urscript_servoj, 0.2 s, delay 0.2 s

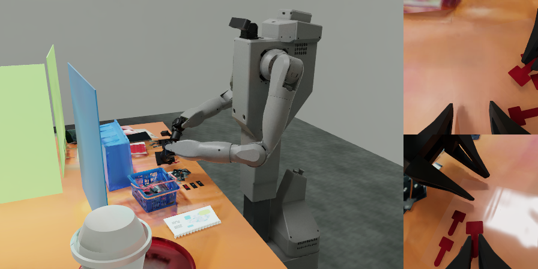R joints 14 -44 15 105 -38 -31 22, 466 -217 39, 50 61 -62, 59 -76 -27, 7. L joints 19 9 -42 -78 -15 20 54, 527 -161 24, 8 -76 -65, -100 -5 -6, 37. Camera 954 1706 883, -32 -88 -34, -94 34 0
servoj([0.2400, -0.7629, 0.2535, 1.8367, -0.6644, -0.5390, 0.3783]) # right
rq_move(234) # right
servoj([0.3343, 0.1639, -0.7276, -1.3652, -0.2697, 0.3487, 0.9416]) # left
rq_move(151) # left

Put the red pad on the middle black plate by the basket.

servoj([0.0602, -0.8860, 0.3827, 1.7423, -0.5741, -0.4639, 0.6898]) # right
rq_move(244) # right
servoj([0.3931, 0.1860, -0.7274, -1.3290, -0.1683, 0.1479, 1.1284]) # left
rq_move(148) # left
